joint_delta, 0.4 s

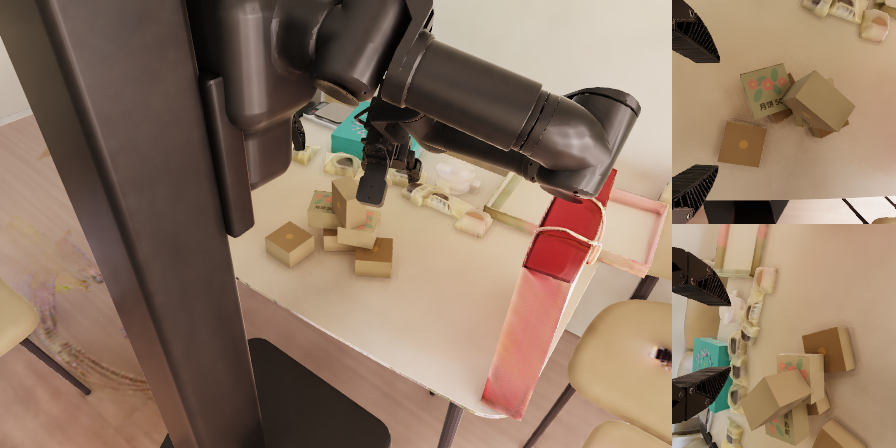R joints -47 -71 87 -151 86 -17 67, 281 -128 270, 55 19 -81, -33 94 0, 68. L joints -2 51 -45 -149 -34 74 -70, 233 133 212, 4 -34 -94, -99 -14 0, 105. Camera -519 -587 905, 61 47 -65, 61 -79 0

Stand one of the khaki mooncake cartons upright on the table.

R460502496511552358380499
